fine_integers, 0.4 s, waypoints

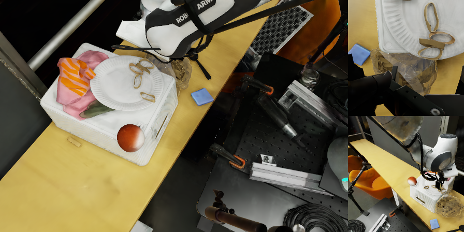R 628 -8 268, 17 -1 -99, 98 8 16, 88. Camera 333 414 945, 19 -36 -91, -88 -47 0
62825,-833,26793,20458,22038,1574,8756

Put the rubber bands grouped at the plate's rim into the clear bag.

65402,-1022,26605,21342,21322,1338,8777
